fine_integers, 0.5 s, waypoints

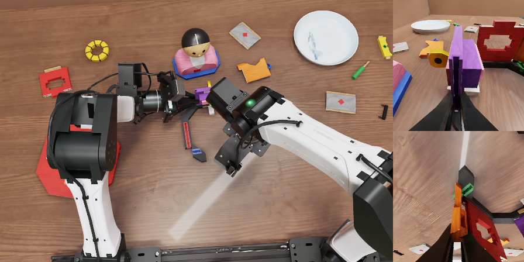R 272 -79 88, 18 -15 -97, 65 76 1, 10. L 399 49 42, 9 -96 -25, -100 -10 0, 9. Camera 30 52 850, 33 0 -94, -6 -100 -2
27219,-7882,8754,10171,27318,-1071,974,39889,4921,4228,14719,-13306,11404,903

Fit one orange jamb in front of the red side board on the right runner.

27328,-7513,8903,10031,27504,-864,0,39870,4915,4228,14706,-13300,11401,0
